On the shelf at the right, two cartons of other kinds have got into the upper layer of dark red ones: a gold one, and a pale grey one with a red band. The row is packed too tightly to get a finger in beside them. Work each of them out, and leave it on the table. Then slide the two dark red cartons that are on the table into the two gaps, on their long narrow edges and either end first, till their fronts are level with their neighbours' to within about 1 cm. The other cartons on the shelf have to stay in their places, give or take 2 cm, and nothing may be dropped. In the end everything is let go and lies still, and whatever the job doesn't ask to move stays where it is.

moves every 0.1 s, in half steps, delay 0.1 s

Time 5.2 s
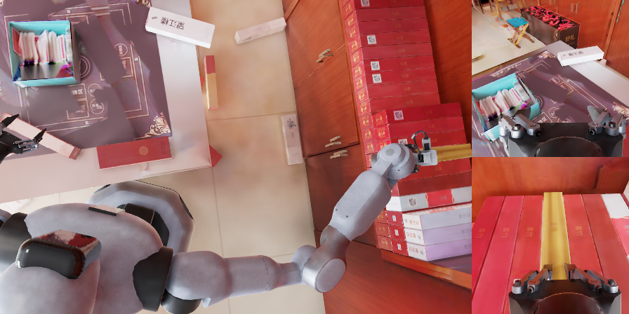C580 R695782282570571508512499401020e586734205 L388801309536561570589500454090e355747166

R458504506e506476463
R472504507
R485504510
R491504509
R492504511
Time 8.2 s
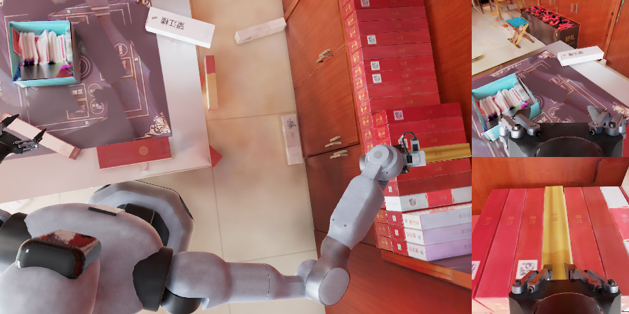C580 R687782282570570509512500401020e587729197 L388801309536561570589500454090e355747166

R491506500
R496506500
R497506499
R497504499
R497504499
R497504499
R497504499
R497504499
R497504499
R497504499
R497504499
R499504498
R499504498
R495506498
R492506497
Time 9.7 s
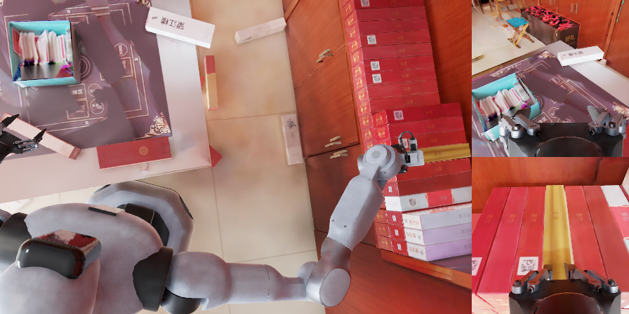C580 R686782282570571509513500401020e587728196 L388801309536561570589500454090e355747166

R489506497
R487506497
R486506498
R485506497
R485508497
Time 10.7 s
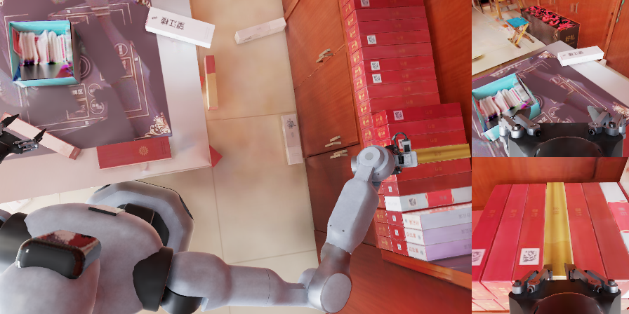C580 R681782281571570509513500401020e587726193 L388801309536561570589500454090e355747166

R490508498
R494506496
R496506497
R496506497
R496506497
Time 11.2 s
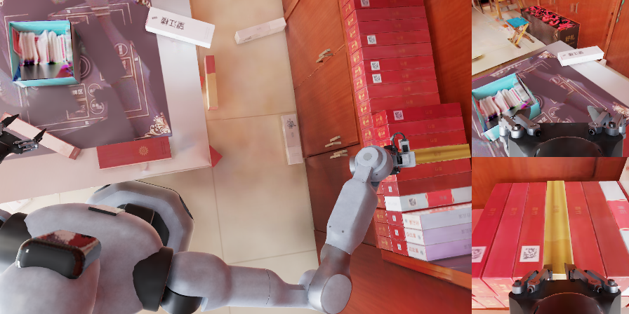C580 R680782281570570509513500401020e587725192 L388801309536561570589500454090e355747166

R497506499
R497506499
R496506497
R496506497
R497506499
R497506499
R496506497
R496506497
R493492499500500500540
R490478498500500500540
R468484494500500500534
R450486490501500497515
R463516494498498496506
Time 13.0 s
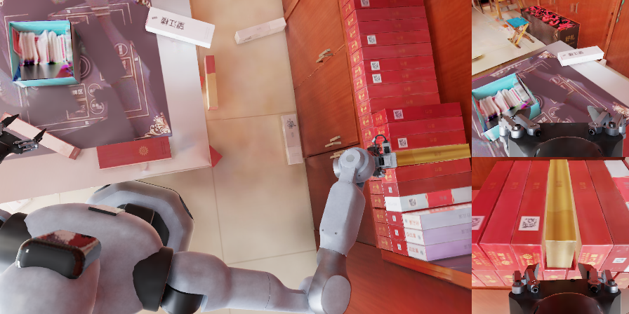C580 R672793281569572509515499401064e587725190 L388801309536561570589500454090e355747166

R535482498
R533482499
R528482497
R520482494503504496500e498508501
R517482494
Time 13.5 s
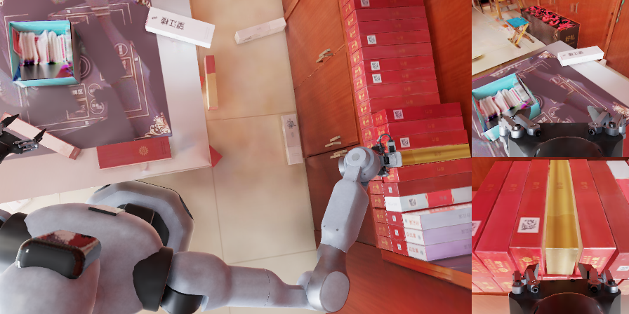C580 R676793282569572510515499401064e586727192 L388801309536561570589500454090e355747166

R517482494
R516480492
R514480493
R512484494
R511488495
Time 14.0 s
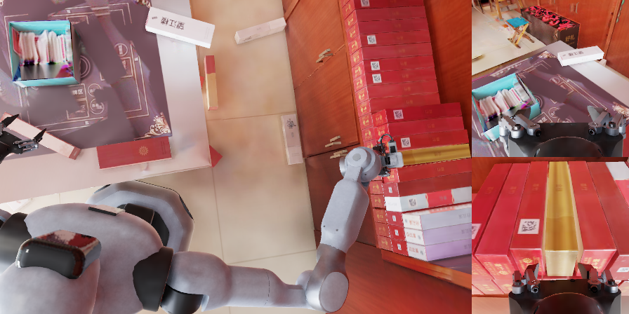C580 R676792282569572510514500401064e586728192 L388801309536561570589500454090e355747166

R508492494
R506494495
R504496495
R503498496
hold
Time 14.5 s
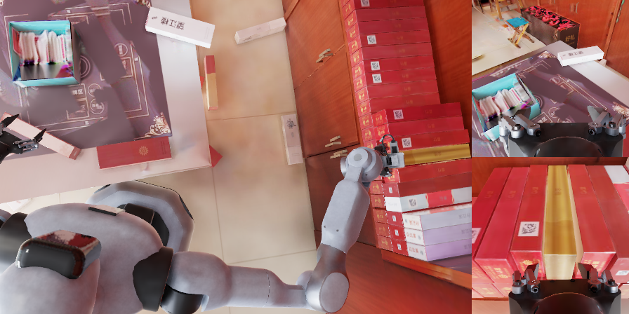C580 R677791281570571510514500401064e586728192 L388801309536561570589500454090e355747166

R501500497500500500467
R501500497500500500467
R498502501500500500477
R493504508501498502488
R473504505501498502488
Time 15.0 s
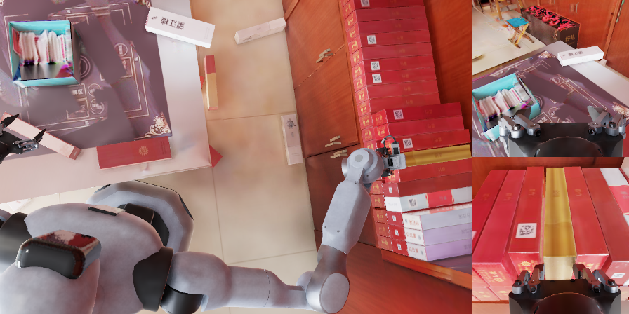C580 R678790280570570509513499401044e586727191 L388801309536561570589500454090e355747166

R454504501500498500488
R424504496
R402502494
R393502494
R393504494
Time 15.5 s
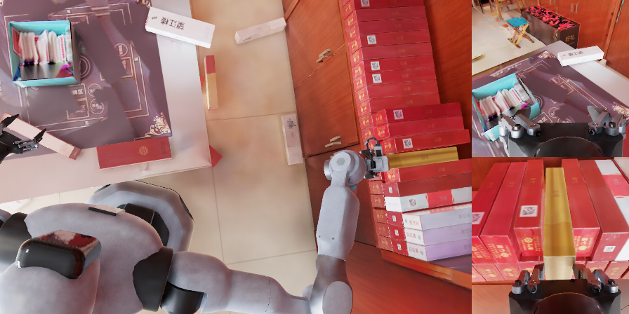C580 R663790278571570508512500401044e587720186 L388801309536561570589500454090e355747166

R414504495
R433504496
R463502499
R486502503
R496502502
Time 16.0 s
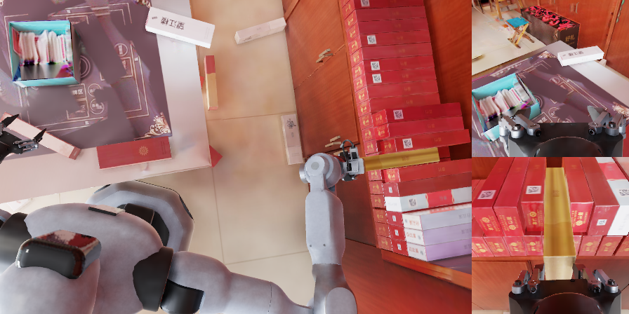C580 R648790276571570509513499401044e587712182 L388801309536561570589500454090e355747166

R496504502
R496504502
R496502502
hold
R496502502
R496502502
hold
R498502501501500502519
R498502501501500502519
R500500500500500500515
hold
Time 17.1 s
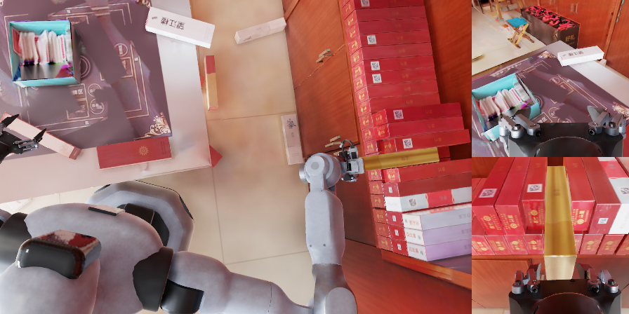C580 R647791277570571509514500401060e587712182 L388801309536561570589500454090e355747166

hold
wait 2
R518500500
R535500502
R567498508
R588498513
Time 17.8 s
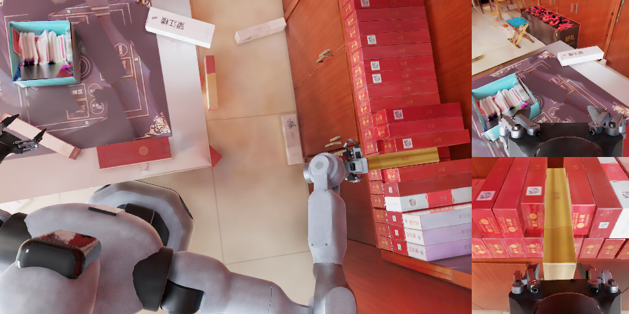C580 R652791277570571509514499401062e587714183 L388801309536561570589500454090e355747166

R599498510
R599498510
R577500505
R554500504e497540524
R527500504e497526515
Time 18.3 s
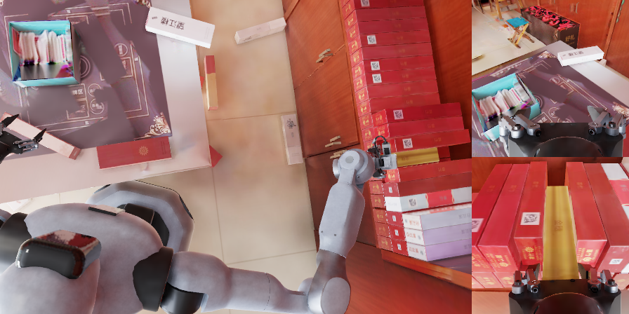C580 R673791280570571509514499401062e586725189 L388801309536561570589500454090e355747166

R508500503
hold
hold
hold
R501500502500500500469 L515516494499506503494
R501500502500500500469 L529530492499512507494
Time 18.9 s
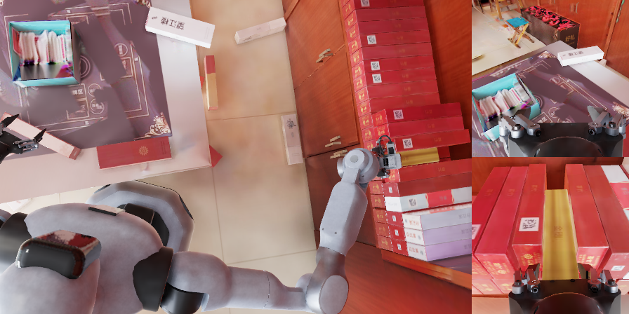C580 R675791280570571509514499401057e586728190 L388801309537561570589500453090e354747167

R500502500500500500479 L556560482497520511500
R500502500500500500488 L578580476497528515500e443490543
R493498508500500500489 L595594471495534516500e435500561
R486496516500500500489 L600600467493536517500
R474496520 L601600468495536516500
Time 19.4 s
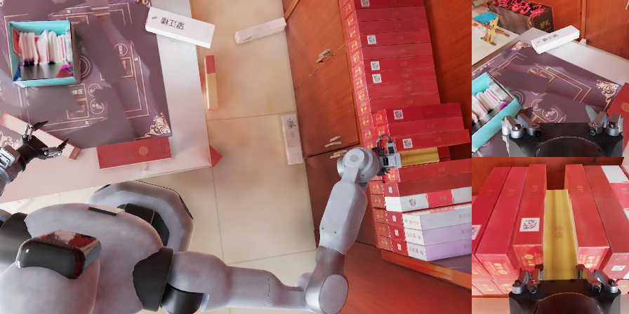C580 R675790281570571509513499401043e586728190 L405819304542568560575510435085e344747176

R466494522 L599598469496536518500
R437494512 L599600469494534519500
R408494505 L601598468494534519500
R394494499 L599598469496536518500
R391494498 L599598469496536518500
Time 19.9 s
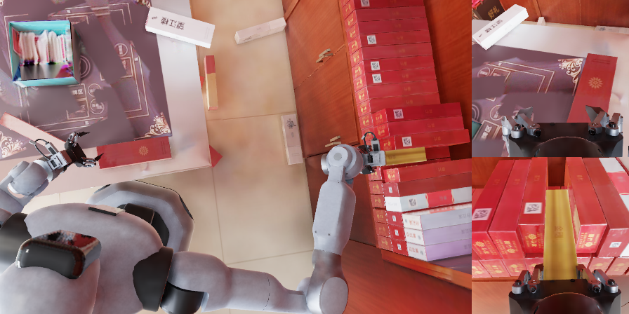C580 R661790281570571508511499401043e586726188 L429843296545578543549519415085e339760198

R390492496e500468478 L594596472496534518500
R392492495 L592592473496534518500
R384498497500492500490 L566570480496524513500
R376504499500490500490 L547548487497516508500e543540523
R375532519500472500490 L520524494498508505500e531524495
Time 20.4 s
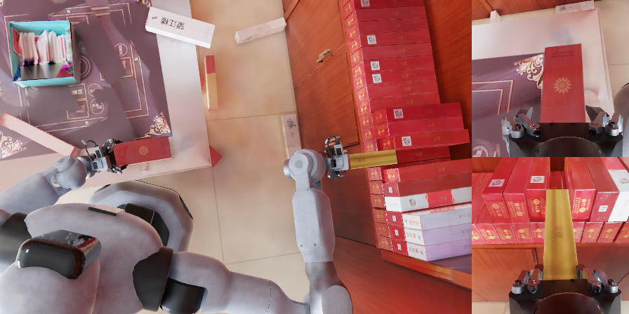C580 R633790279570571509514499401043e586718183 L449864290543586529521521405085e347775216

R385558535500458500490 L509508495
R390570532499454498490 L497502504
R390570532499454498490
R387574534498454501490 Le515506477
R390574534499456503490 Le518508470
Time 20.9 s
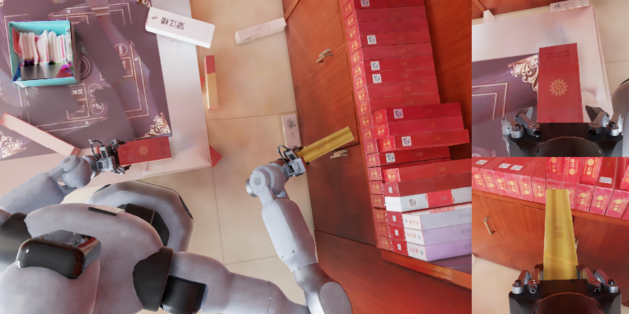C580 R604805288563570534549499413043e586719182 L451866290542586527519521404085e351778216

R391572534499456503490
R390572532498456501490
R390572532500456500490e479574490
R391574534500456500490e475576490 Le523508470
R398574533498458501490 Le528508463
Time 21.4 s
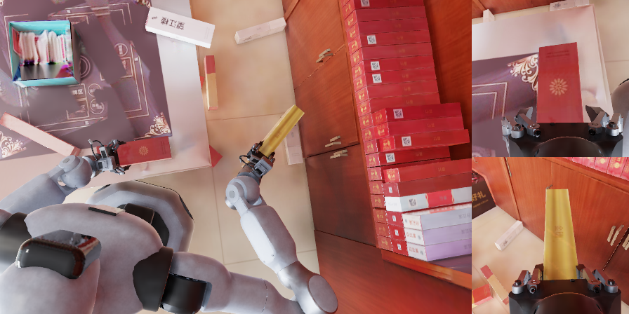C580 R575824298543570557580499440043e582734181 L451866290542586527519521404085e353779213

R398570534498458501490
R399568536500458500490
R399570536500456500490
R398572534500456500490 Le528508467
R401570535500458500490e467564519 Le534508462
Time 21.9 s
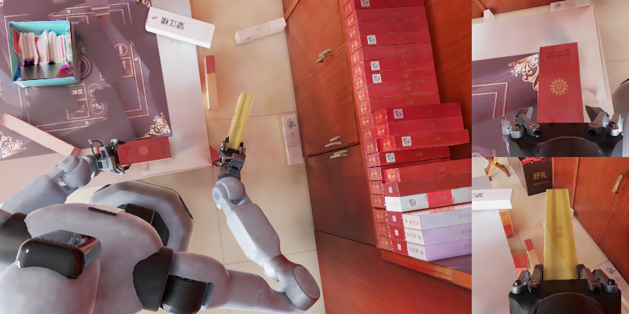C580 R547843307516571569597499478043e576750184 L451866290542586527519521404085e356780209

R401572535500460500490e463568524
R406572535500462500490
R417574531500472500490
R424576528502482499490 Le531506468
R434576520502492499490 Le535506464
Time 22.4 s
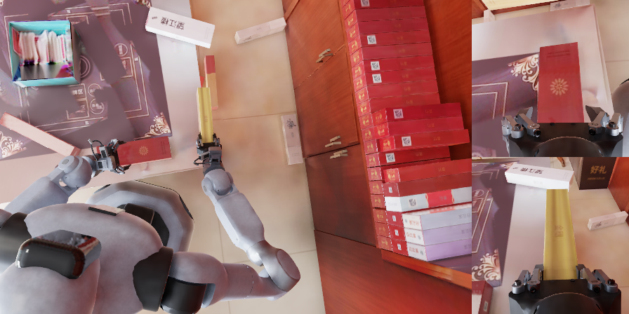C580 R522862315493571570599500511043e567765191 L451866290542586527519521404085e359781205

R445574515e443560520
R473554509e455542509
R493538504
R509518504 Le521502480
R503504505 Le519502481
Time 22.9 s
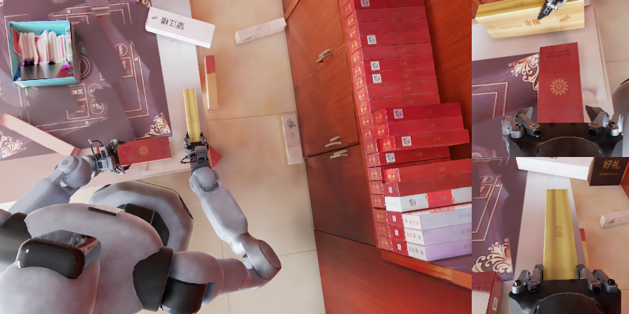C580 R512876317491571570599500513043e558776196 L451866290542586527519521404085e363782202

R504504500
R504504500
R504504500
R504504500
R504504498
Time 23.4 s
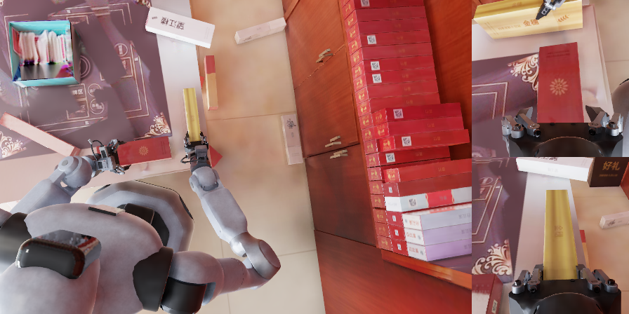C580 R512876318491570571599500513044e557776196 L451866290542586527519521404085e365782200

R504504498
R504504498
R504504498
R504504498
R504504498
R504504498
R504504498498500501521 L504520500
R504504498498500501521 L511538499
R504482491499500498517 L512558498500502500500
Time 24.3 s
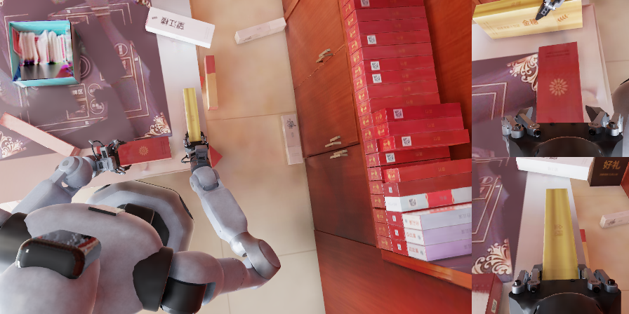C580 R513876317491571570599500513053e558775196 L452869290543586527519521404085e366783200

R502458486502500499505 L517568498
R505424470501504502500 L506552508
R510402459501506502500 L502530517
R543396471503522501500 L498520523
R575408479501538502500 L498522514
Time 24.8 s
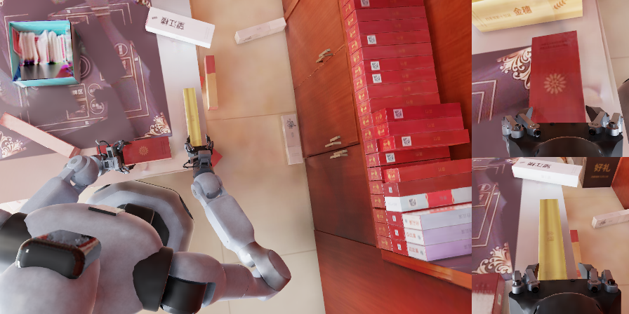C580 R518862311497571570600499506064e563769188 L454880291543586527518521404085e370786204

R591414485501546502500e493488443 L497512515490500498500e492508538
R595418487503548501500e484498447 L492504515479500498500e491512556
R595420487504548503500 L489500519472502499500
R596420489504548503500 L488498520471500497500
R599420487503548501500 L485500523472498499500
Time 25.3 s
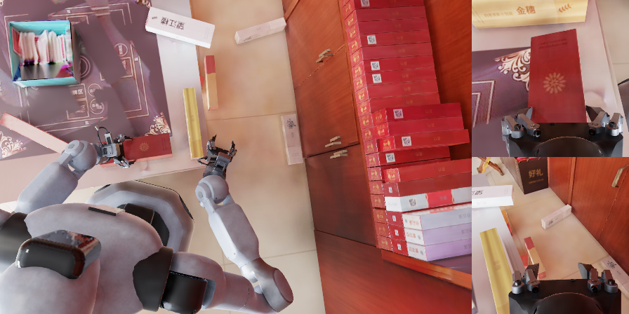C580 R544842305526571565593499464064e563766178 L455879295547587513517505402085e370788214

R600420484503546501500e474518484 L485500523472498499500
R602424479503544501500e474518484 L484500526472498499500
R605428473503544501500 L483502529470498499500
R607430467503540501500 L482502530470498499500
R605432464503536501500 L482504532472498499500
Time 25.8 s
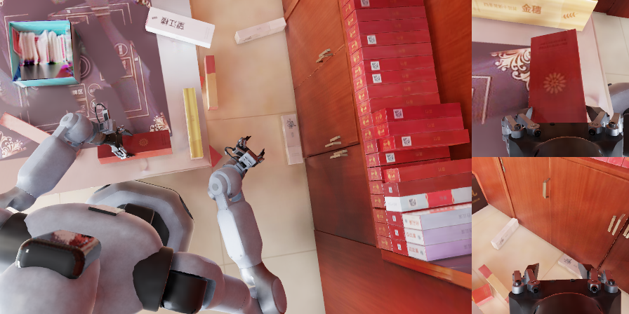C580 R572825298551571548570499428064e559768174 L455877299551585489516478404085e372790232

R609436458502534499500 L482504530472498499500
R609440453504532498500e496494484 L482506527473498500500
R609444446502528499500e497488477 L482506525473498500500
R607450441502526499500 L483506524472498499500
R610450434501522497500 L485508523472498499500
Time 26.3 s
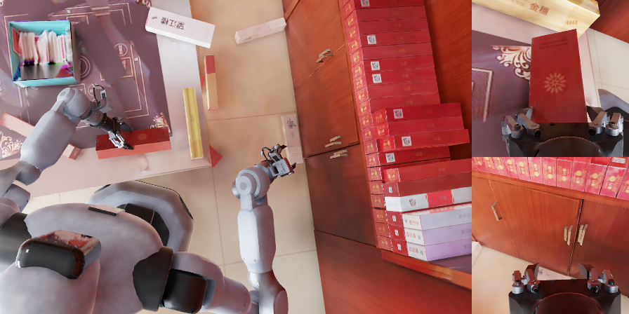C580 R599811285562571532546500411064e559765170 L453875304555577467514453413085e377789250

R608456431500520500500 L487508523472498499500e514472592
R609458428502518499500 L486504530478498500500e510466589
R606460427501516497500 L480502535483500502500
R606462423499516498500e515450463 L481500546493500504500
R605460424500516500500e518446466 L483500549
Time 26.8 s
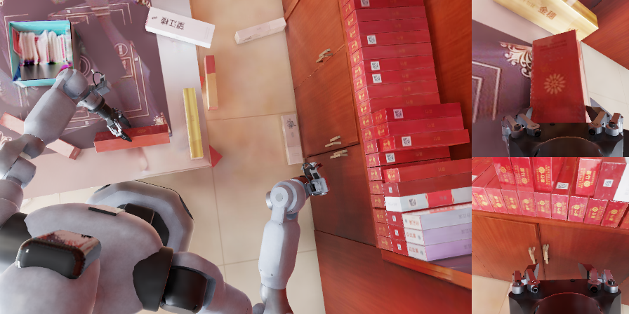C580 R624802269567571522532499405064e560759163 L452874309557567453512437424085e382784269

R608460422499516498500 L483502549e512466559
R606464423500516500500 L484502548e517462563
R606466427502516499500e515456481 L481482541
R606464432502514499500e523446484 L488456538
R602476450499510498500 L493446526
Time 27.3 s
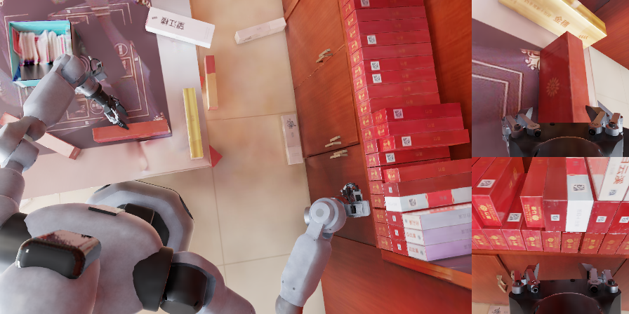C580 R653792248569571512518500402064e564748157 L449871321556568453514436425085e385776281

R599488469499508498500 L498446519
R589500490e541446524 L501468511e471482513
R583504504e545436526 L499492503e481482516
R560506503 L495502498
R540506500
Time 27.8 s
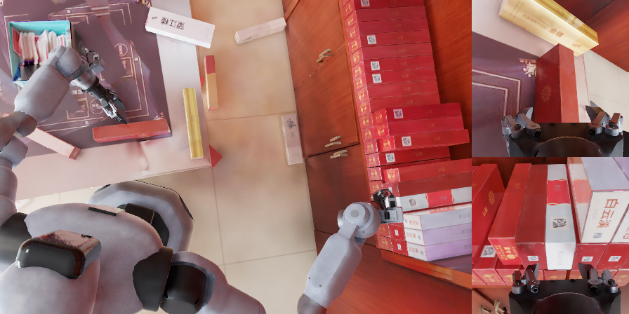C580 R676790243571570509513499401064e572736160 L449863324556568453514436424085e379773283

R525504505
R522498507e517468511 Le493486513
R513496507e512472505 Le493486513
R506494504 L494502501
R502496504
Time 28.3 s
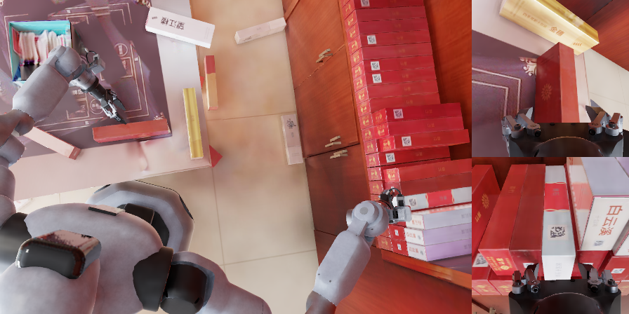C580 R681791244570571508513499401064e576731163 L448863324556568453514436424085e377772284

R502496504
R502496504
R502496504
R502496504
R502496504
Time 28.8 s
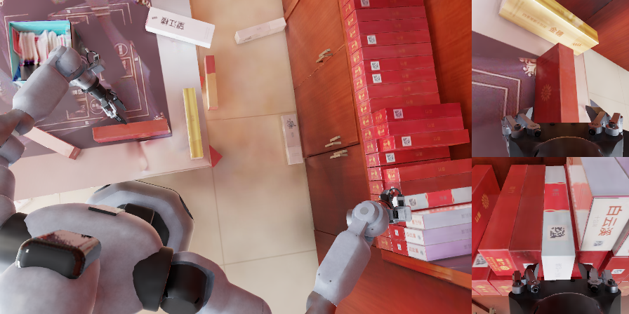C580 R681791244570571509513499401064e576730163 L449863324556568453514436424085e377772285

hold
hold
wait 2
R498500501500500500467
R496500500500500500467
R496500500500500500476
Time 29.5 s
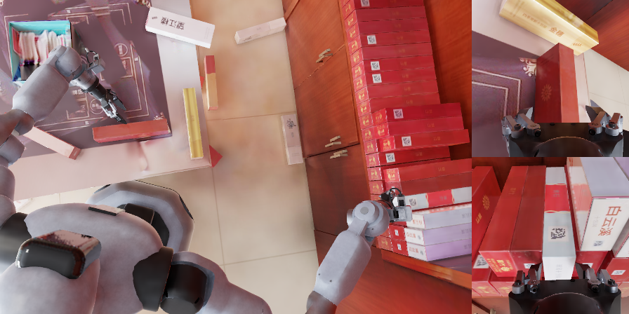C580 R681791244570570509513499401050e576731163 L448863324556568453514436424085e377772285

R497502499501500502487
R478502496501500502487
R461502493500500500488
R430504491e475512464
R410504490e465512455
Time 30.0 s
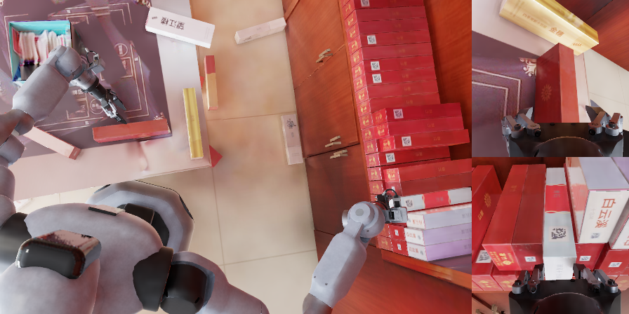C580 R678790243570570509513500401044e574732161 L448863324556568453514436424085e377772285

R401502490
R401502490
R420500494
R440500497
R468502499
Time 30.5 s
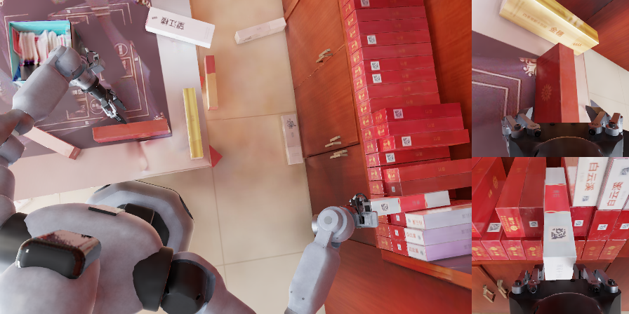C580 R655791240571570509513500401045e565737151 L448863324556568453514436424085e377771285

R488502499
hold
hold
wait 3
R497502499498500501518
R497502499498500501518
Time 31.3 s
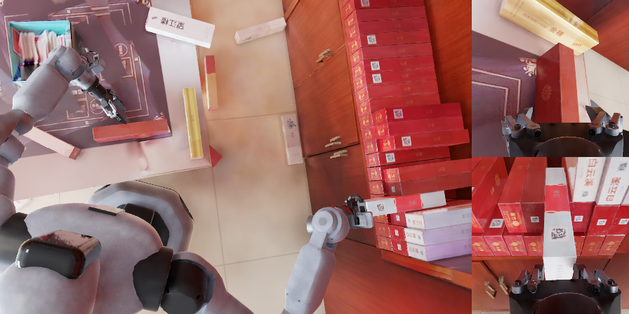C580 R652791240570570509513499401046e564738149 L448863324556568453514436424085e377771285

R498502501500500500514
R500500500
hold
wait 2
R516502501
R533500503
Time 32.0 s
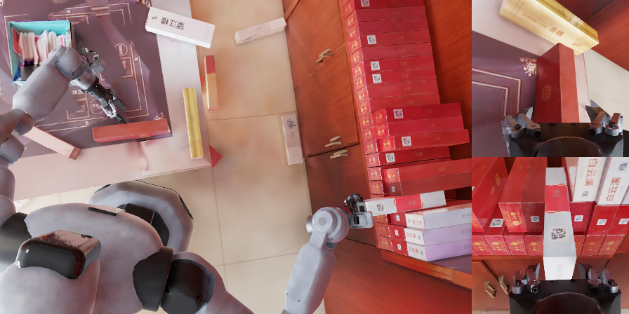C580 R653791240570570509513499401061e565737150 L448863324556568453514436424085e377771285

R564500507
R588500509
R599500505
R598502503
R575502502e534460536
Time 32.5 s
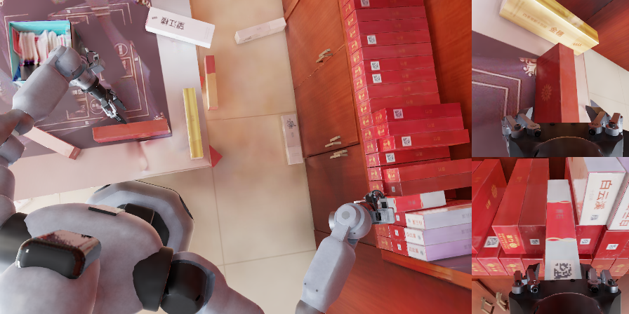C580 R671791244570570510514500401061e571733157 L448863324556568453514436424085e377771285

R553502498e524464526
R527502495
R511502495
hold
hold
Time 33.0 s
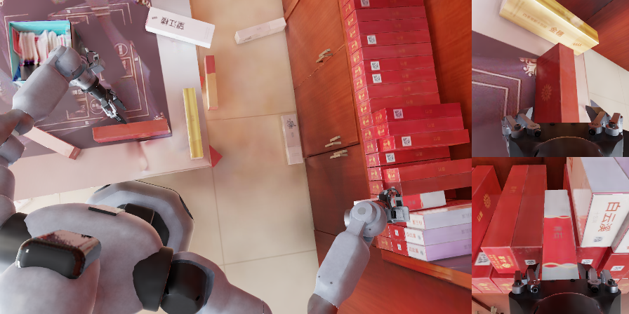C580 R680791244570570509513499401061e576727162 L448863324556568453514436424085e377771285

hold
hold
R500500500500500500470 L481498498503504501500
R500500500500500500470 L461498495507508501500
R500500500500500500479 L427494488517516502500
R500500500500500500488 L403492482522522504500e406468479
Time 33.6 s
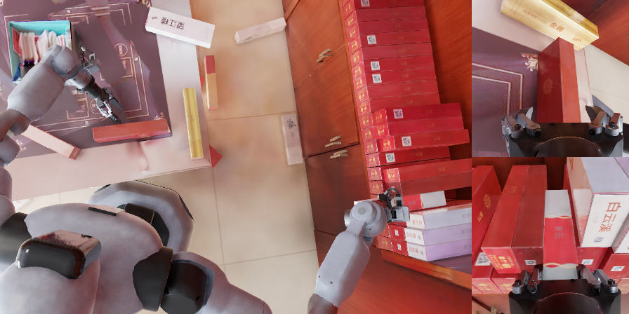C580 R680791244570570509513499401044e576727162 L442862324554571454512440421085e372770283

R492498506500500500488 L384488481525526505500e393454476
R485494514500500500488 L378488477526530507500
R469494518 L380488476528530506500
R456492518 L382488476528528506500
R424492510 L382486476528528506500
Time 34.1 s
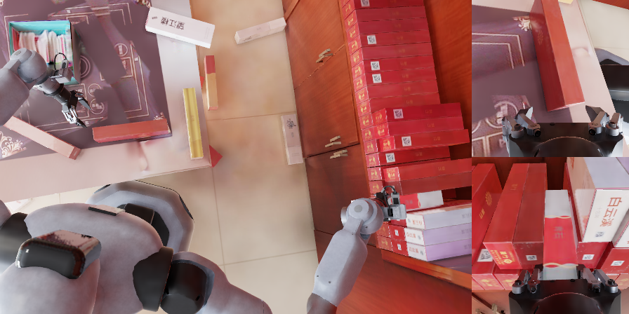C580 R676791244570571507512498401044e575727161 L411860321540583462495460408085e347759275

R400492502e466522457 L381484478528528506500e414426456
R390492500e460522453 L381484478527528504500e422420457
R389492499 L378488473525528505500
R386490498 L377490471526528507500
R385490496 L379488475526528507500
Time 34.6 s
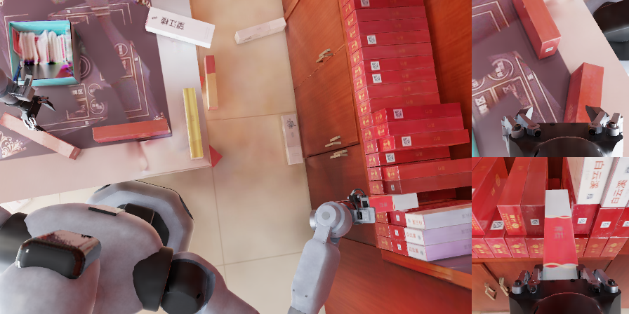C580 R651790242570571507512499401044e567733151 L379857317528593477473485405085e328741264

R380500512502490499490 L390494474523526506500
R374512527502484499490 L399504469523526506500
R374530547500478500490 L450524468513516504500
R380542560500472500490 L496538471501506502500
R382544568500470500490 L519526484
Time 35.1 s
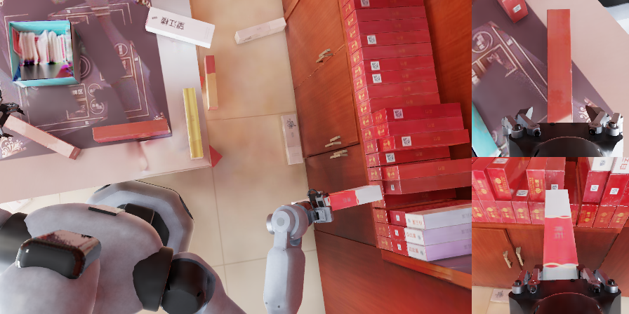C580 R621795247569571516523499403044e562735146 L356858312520598491457501410085e319724255

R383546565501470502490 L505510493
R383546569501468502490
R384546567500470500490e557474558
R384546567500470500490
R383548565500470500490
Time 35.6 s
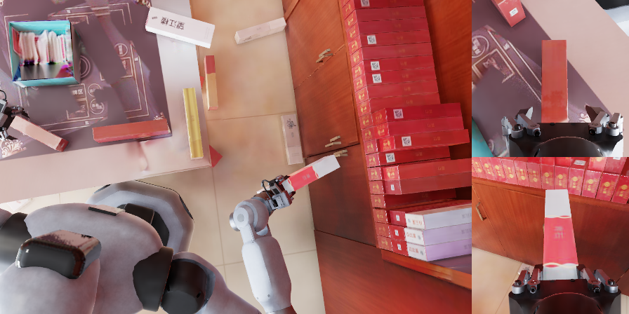C580 R592807264562571533547499412044e570732154 L357861311521597490456500410085e319726256

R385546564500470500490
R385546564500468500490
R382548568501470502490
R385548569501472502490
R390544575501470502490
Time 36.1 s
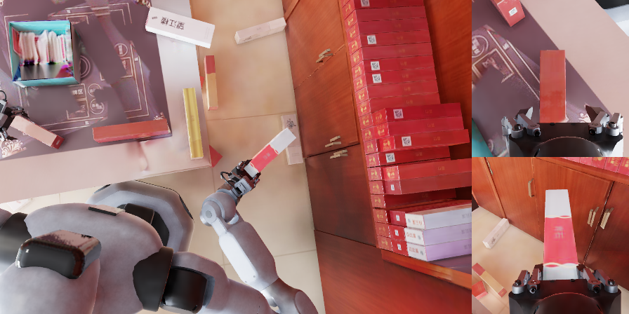C580 R563820280551571548570499428044e573746169 L357861311521597490456500410085e319726256

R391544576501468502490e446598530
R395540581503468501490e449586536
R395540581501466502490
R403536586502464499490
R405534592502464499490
